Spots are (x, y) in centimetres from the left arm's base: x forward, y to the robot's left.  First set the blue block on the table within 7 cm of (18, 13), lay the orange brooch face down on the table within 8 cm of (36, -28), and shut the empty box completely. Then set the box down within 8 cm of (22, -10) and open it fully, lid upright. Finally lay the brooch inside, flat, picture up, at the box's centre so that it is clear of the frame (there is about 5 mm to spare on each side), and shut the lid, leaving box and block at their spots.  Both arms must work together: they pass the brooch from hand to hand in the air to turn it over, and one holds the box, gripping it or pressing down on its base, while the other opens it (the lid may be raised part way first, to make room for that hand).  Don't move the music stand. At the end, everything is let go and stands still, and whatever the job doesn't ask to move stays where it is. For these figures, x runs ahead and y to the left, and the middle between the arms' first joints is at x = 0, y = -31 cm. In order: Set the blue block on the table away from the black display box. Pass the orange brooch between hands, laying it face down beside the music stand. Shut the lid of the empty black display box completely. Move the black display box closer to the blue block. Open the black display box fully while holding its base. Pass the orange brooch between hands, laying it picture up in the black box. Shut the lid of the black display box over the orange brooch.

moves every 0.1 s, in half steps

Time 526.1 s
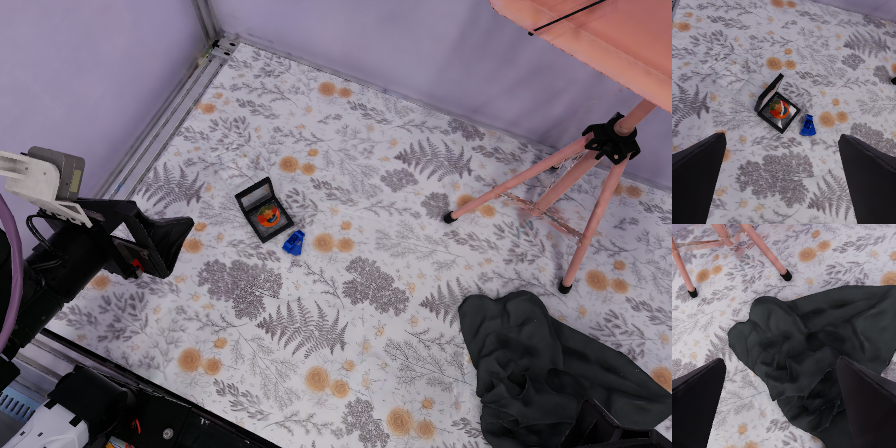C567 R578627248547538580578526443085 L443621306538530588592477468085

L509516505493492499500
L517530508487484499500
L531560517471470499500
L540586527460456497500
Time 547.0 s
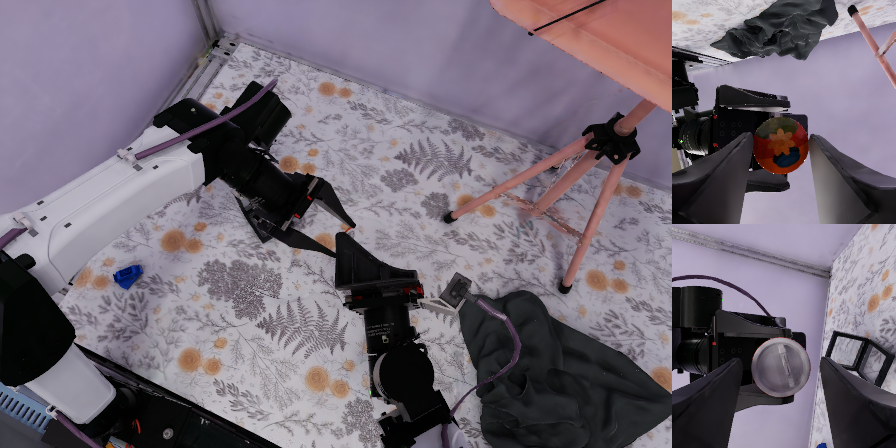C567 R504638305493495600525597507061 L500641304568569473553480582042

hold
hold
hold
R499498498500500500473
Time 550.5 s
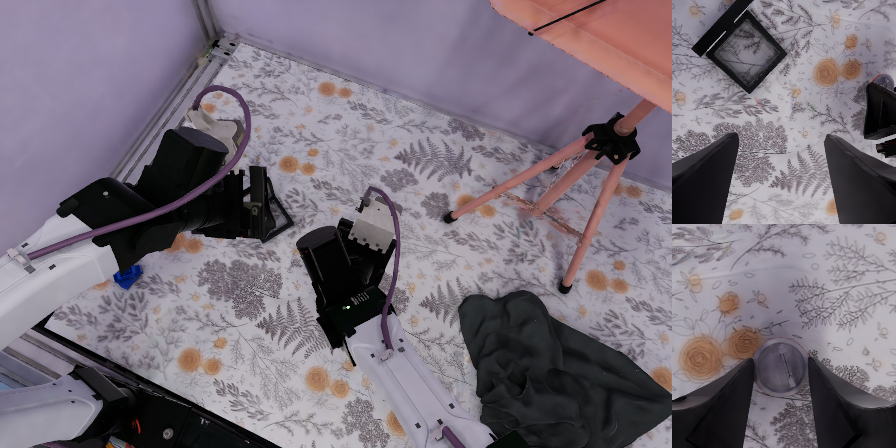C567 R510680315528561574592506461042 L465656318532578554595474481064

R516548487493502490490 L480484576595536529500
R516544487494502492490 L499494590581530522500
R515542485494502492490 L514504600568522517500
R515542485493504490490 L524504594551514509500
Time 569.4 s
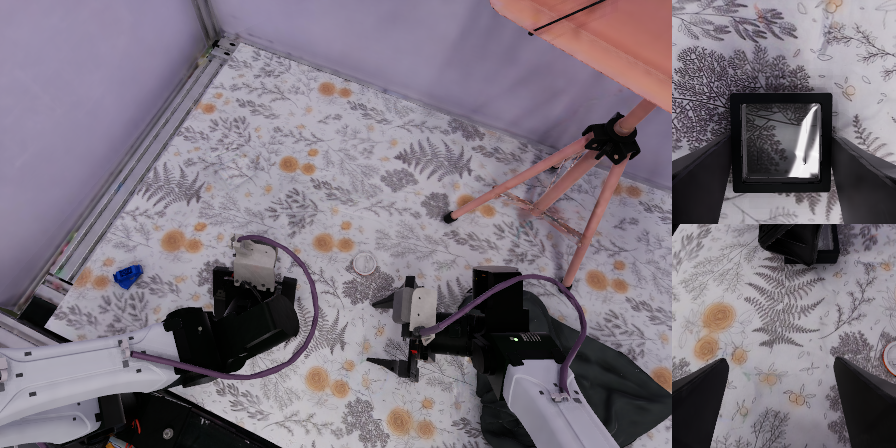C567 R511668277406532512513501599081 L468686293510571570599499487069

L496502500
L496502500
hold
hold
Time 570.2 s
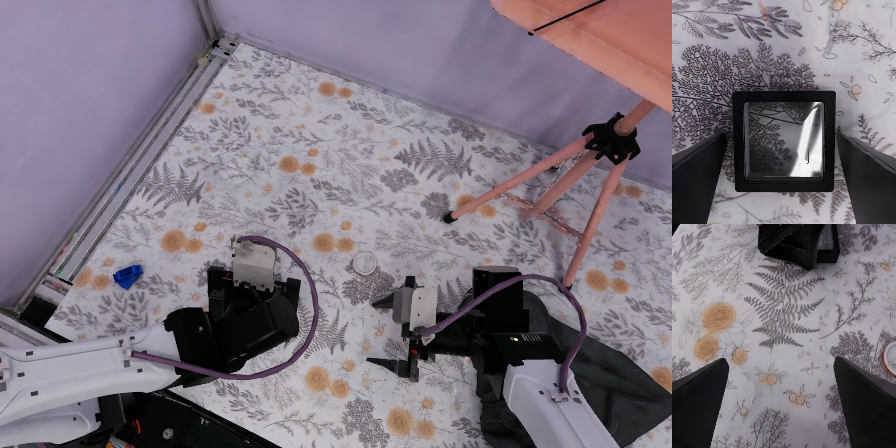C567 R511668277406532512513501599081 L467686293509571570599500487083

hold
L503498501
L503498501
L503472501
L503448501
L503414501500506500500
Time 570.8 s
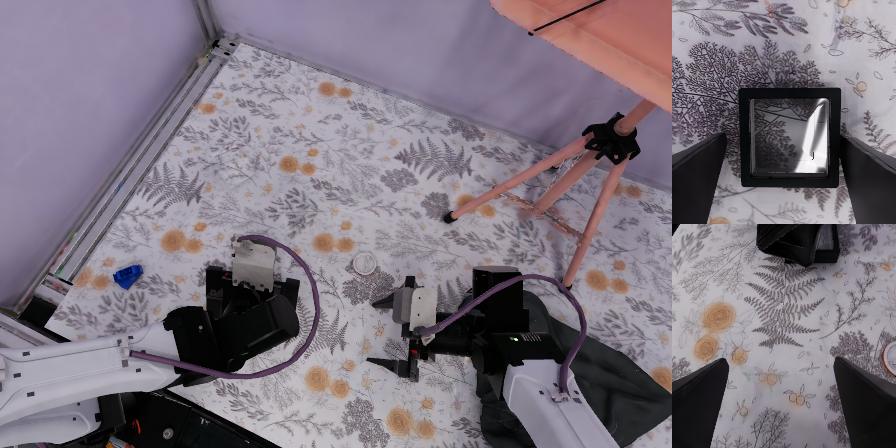C567 R511668277406532512513501599081 L466685293507572569599503487083

L510384502501512497500
L516400502498534501500
L514436496493556509500
L511476489486576519500
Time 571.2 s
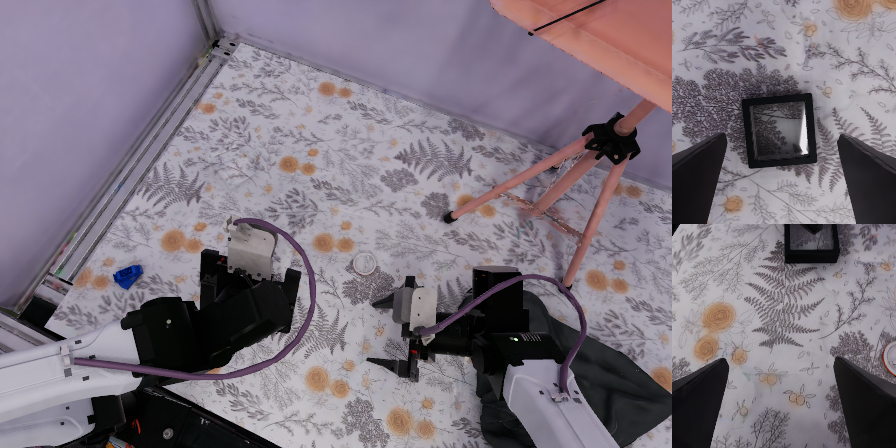C567 R511668277406532512513501599081 L468671294516571569597502475083

L514494487483588522500
L524494485484596518500
L532492484485602515500
L539490484485604511500
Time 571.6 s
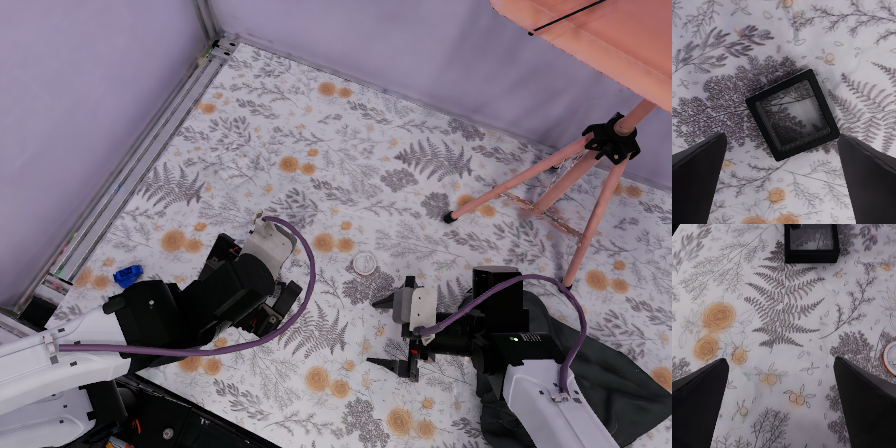C567 R511668277406532512513501599081 L466673293528581552581510442083

L546490485487606505500
L549496488487606505500
L547506489487606505500
L544514486485604506500
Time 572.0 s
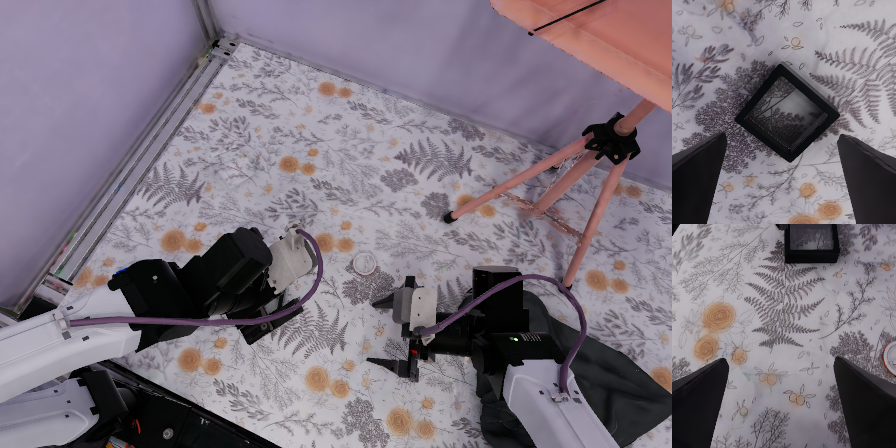C567 R511668277406532512513501599081 L468675292538587530549509413083

L541514485486604504500
L542510487486600502500
L540508487487596499500
L536502487488580497500
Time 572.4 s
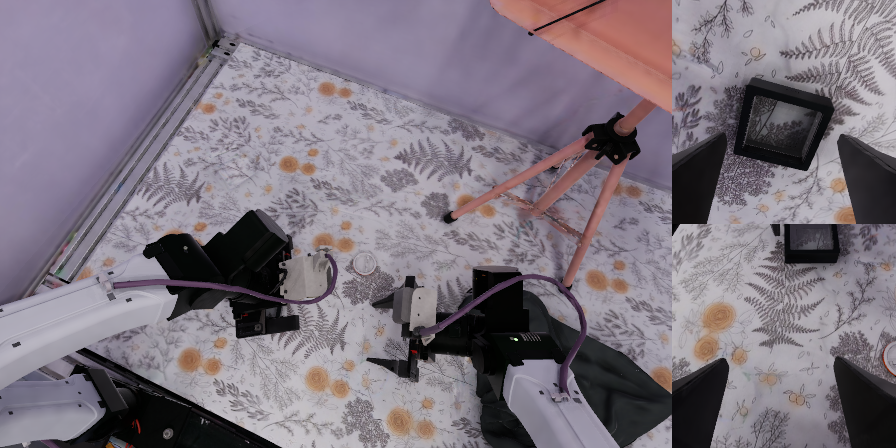C567 R511668277406532512513501599081 L470680292538592507510503401083

L531498487491564493500
L525492487491544489500
L524486490493528488500
L523484493494518485500
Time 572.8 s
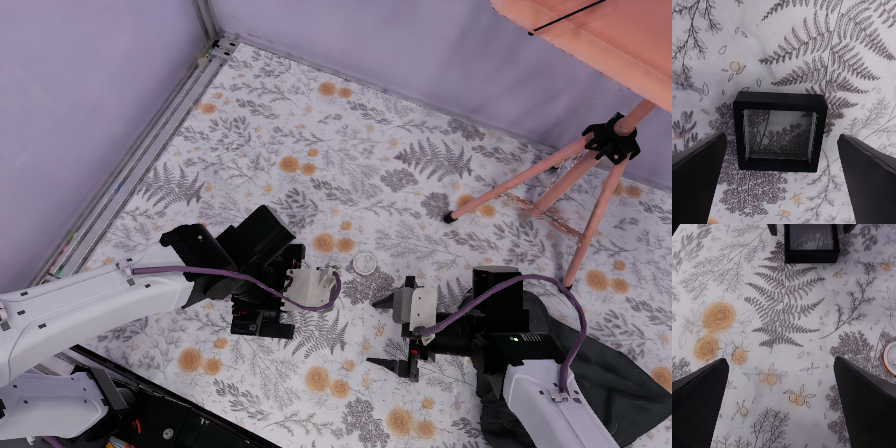C567 R511668277406532512513501599081 L471681291536593498491501400083

L524484494494512485500
L524484496494510485500
L524484496494508485500
L523484497495506487500
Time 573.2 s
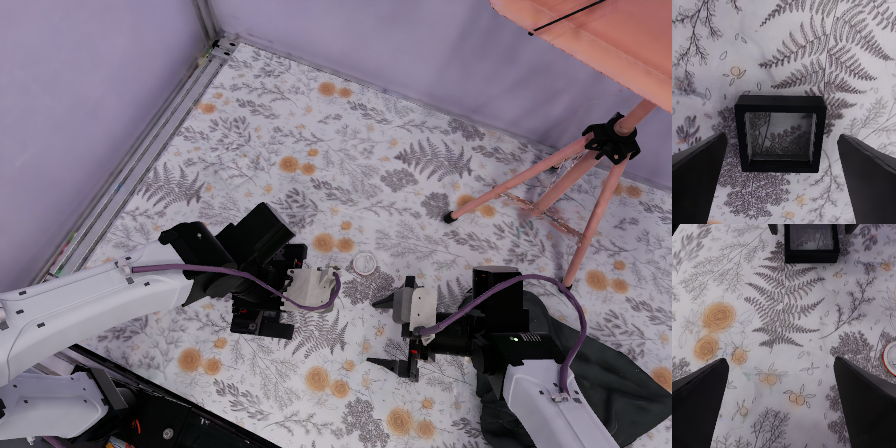C567 R511668277406532512513501599081 L471680291538593496489501401083

L517490495495504489500
L510494493497504493500
L505498496
hold
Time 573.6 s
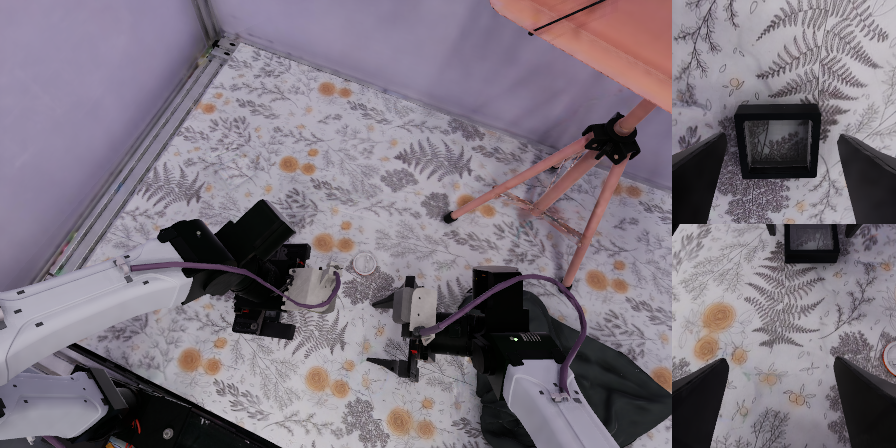C567 R511668277406532512513501599081 L474679290542591493486499401083

hold
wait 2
L499510503
L500522504
L500532504
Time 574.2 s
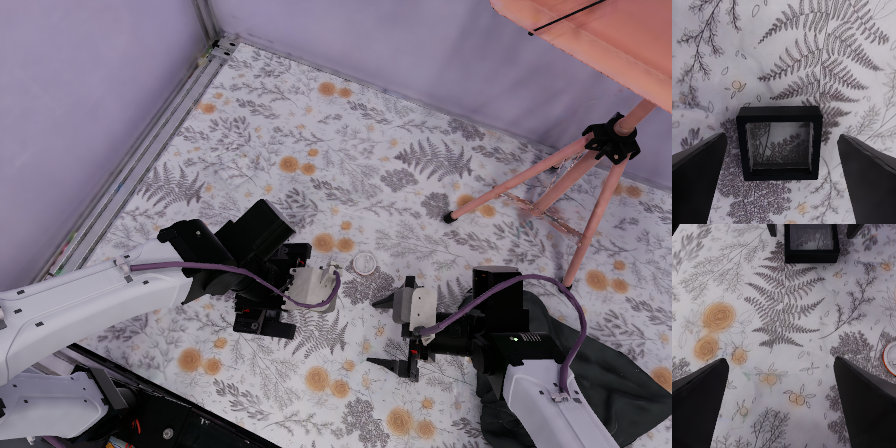C567 R511668277406532512513501599081 L474679291543590494486500401083

L499540503
L496536502
L498528501
L498518501
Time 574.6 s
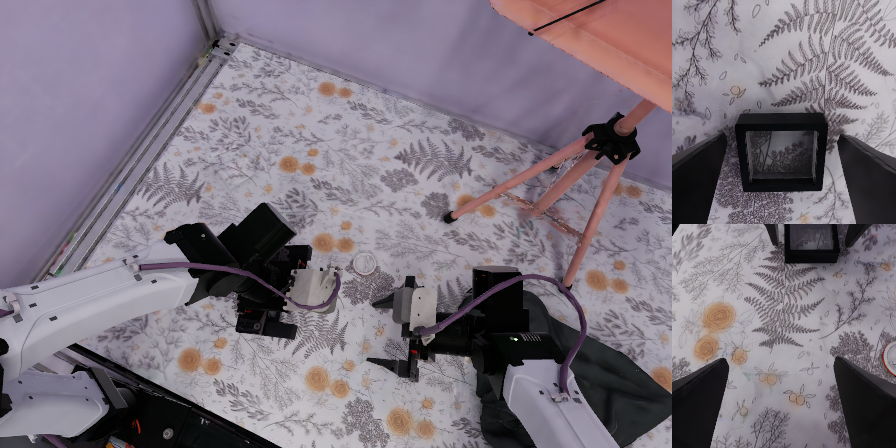C567 R511668277406532512513501599081 L474682291543590494486500401083

L497514499
L495516498
L494516496
L494514496
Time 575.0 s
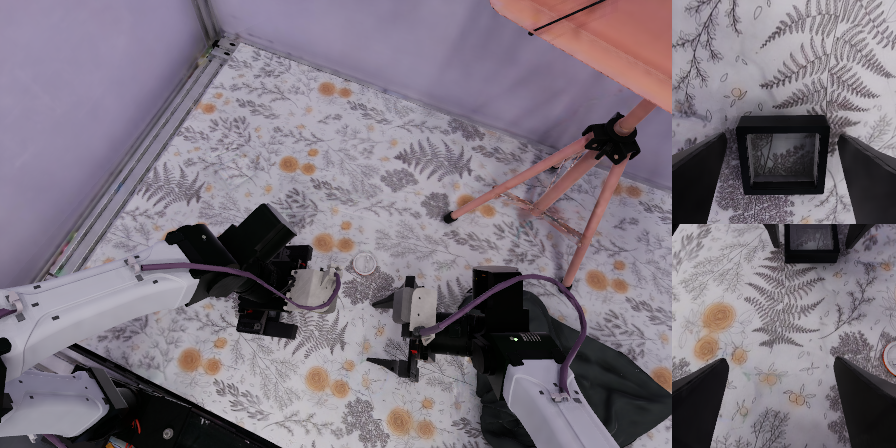C567 R511668277406532512513501599081 L474683291543590494486500401083

L495510498
L498504501
hold
hold
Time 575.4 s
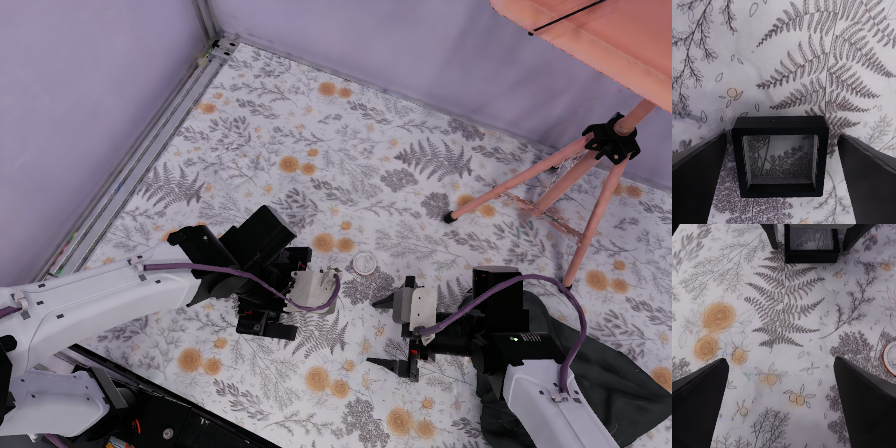C567 R511668277406532512513501599081 L474684291543590493486499401083

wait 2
L498500501500498500495
L498500501500498500495
L498500501500498500495
L498500501500498500494
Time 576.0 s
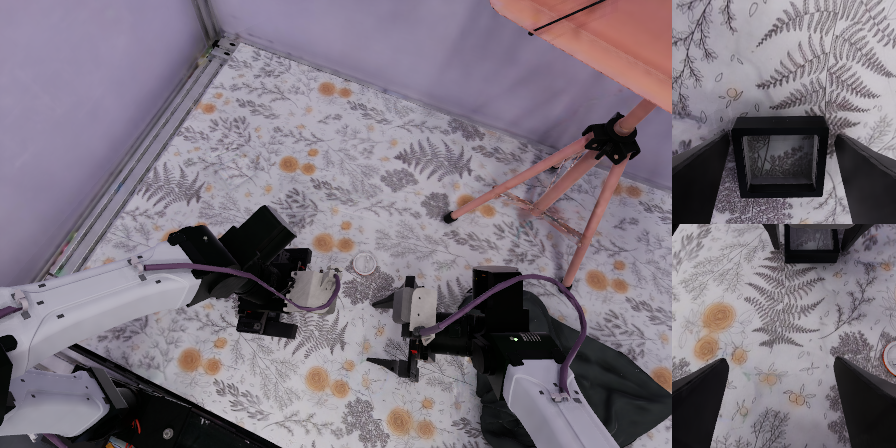C567 R511668277406532512513501599081 L474684291542590493486499401079

L498500501500498500495
L498500501500498500494
L498498501500498500494
L500498500500498500495
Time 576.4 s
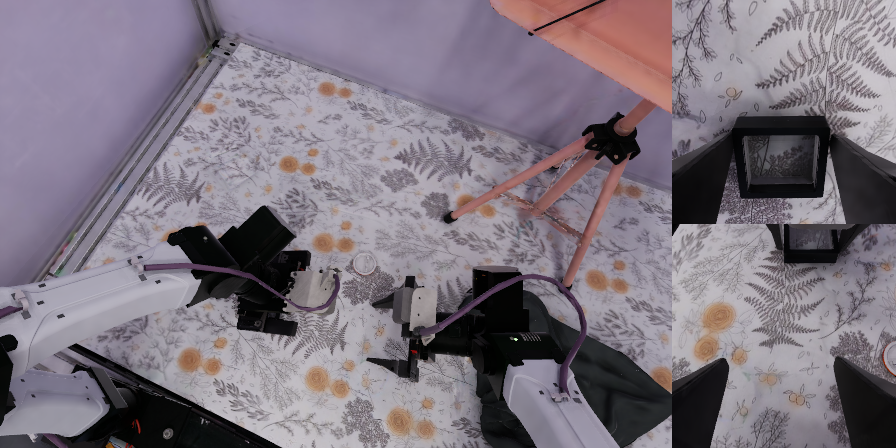C567 R511668277406532512513501599081 L474684291542590493486499401071

L500498500500500500494
L500498500500500500494
L500498500500500500495
L500498500500500500495
L498488501501500491507
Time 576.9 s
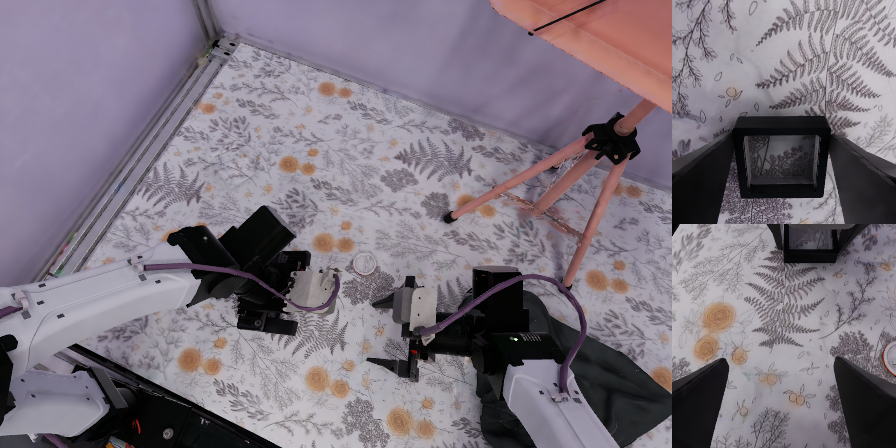C567 R511668277406532512513501599081 L474684291542590493487499401070

L494480502499500483500
L492472501498500475500
L495464498497502467500
R491504504 L507462495496508460500
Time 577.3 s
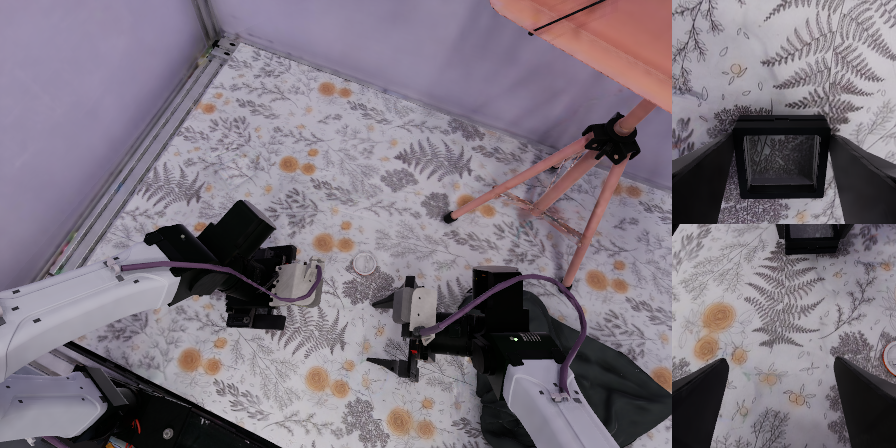C567 R511668277406532512513501599081 L470683292547588495491499400070

R482506508 L513462495497510456500
R461514516 L515466494498512455500
R443522524 L515466494498512455500
R424532532498500501500 L517464493500512454500
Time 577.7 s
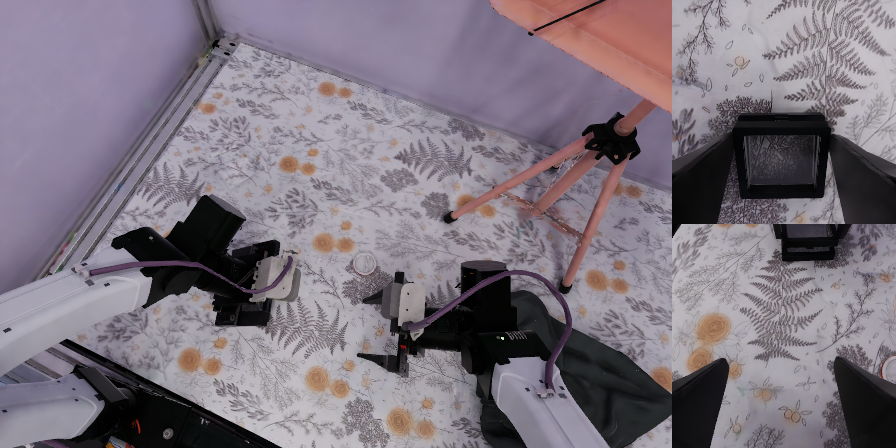C567 R506669279406531511512501599081 L468681292562578493492498400070

R417536539 L517464495499512452500
R416536548 L517464495499512452500
R415528555504508500500 L515466494499514452500
R414518564509508501500 L514468492499514452500
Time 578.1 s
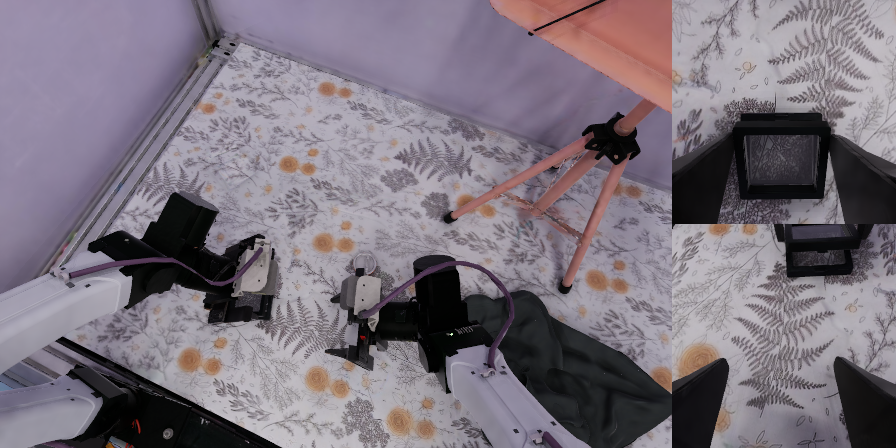C567 R493677281405532508510506599081 L467679292574567493493497400070

R416510568512508502500 L513470490499514452500
R424504562512508502500 L512472488500514454500
R431504553510508502500 L512472488500512454500
R441500540507508501500 L512474488501512456500
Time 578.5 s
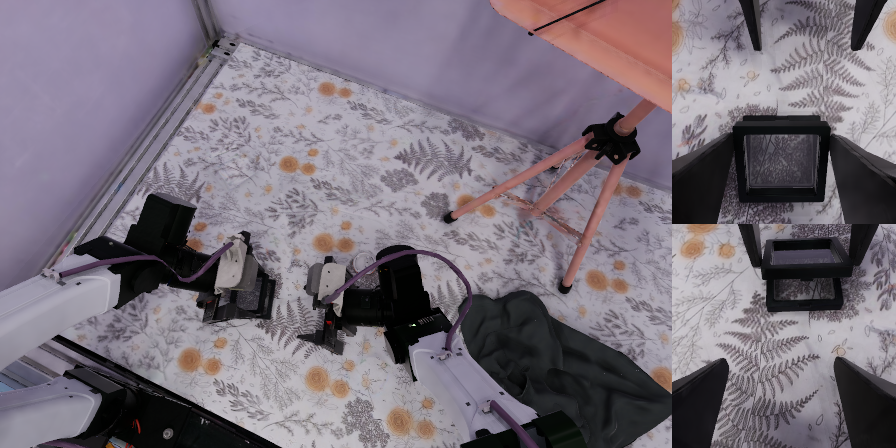C567 R482680287405531508510504599081 L467677293585553492492498400071

R447496533507508501500 L512474488500512459500
R452494529507508501500 L514478487500512470500
R454494526509508501500 L514480487501512476500
R463494524509506501500 L514484487499512483500
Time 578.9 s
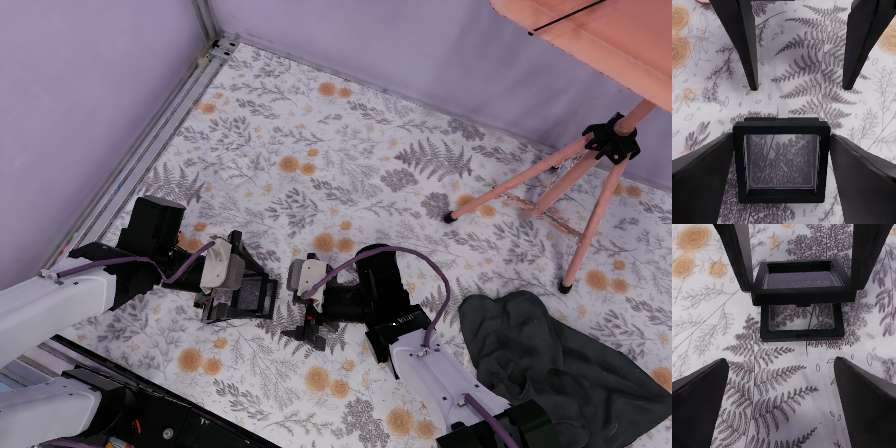C567 R476681288405531509511504599081 L467676293589545492491499400071

R468494522509506501500 L512484488500510485500
R479492522507506501500 L511488489499508487500
R485490521507506501500 L511486491500508489500
R490490522507506501500 L509490492500508489500
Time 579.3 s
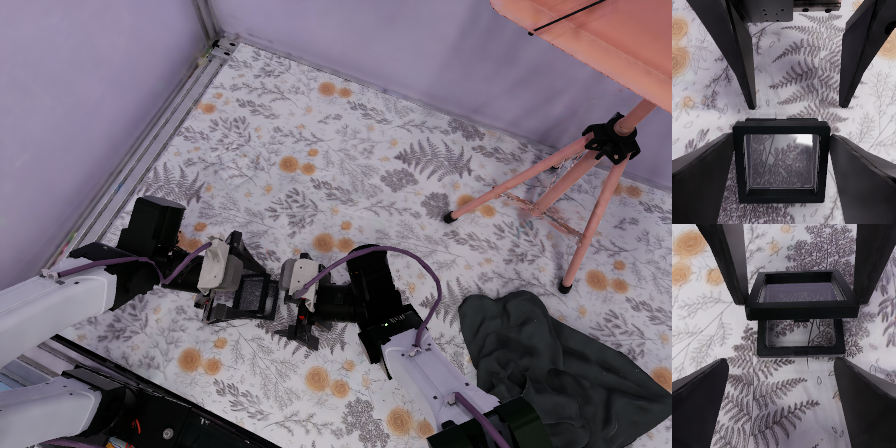C567 R473682288406532509511505599081 L467675292590542490489500401071

R489490520509506501500 L506492493500506494500
R491490519510504502500 L505496496
R491490519509504501500 L502496499
R491490515507504501500
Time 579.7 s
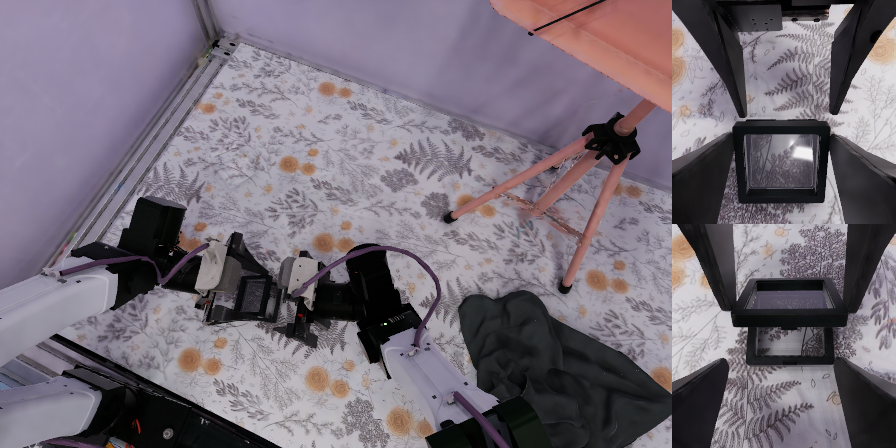C567 R472681290406531511512503599081 L468675291591539488487500401071

R494492511
R496496506
hold
hold
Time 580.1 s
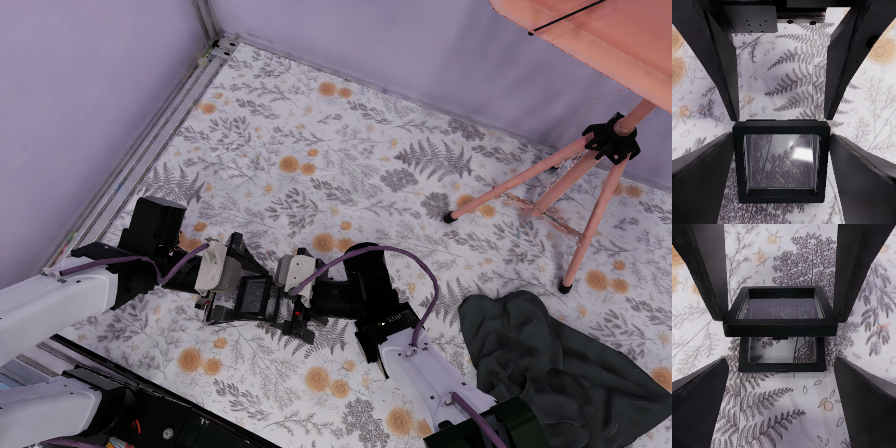C567 R472680291406531513514501599081 L468675291591539488487500401071

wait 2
R497512497
R493522499
R488530498
R486532497
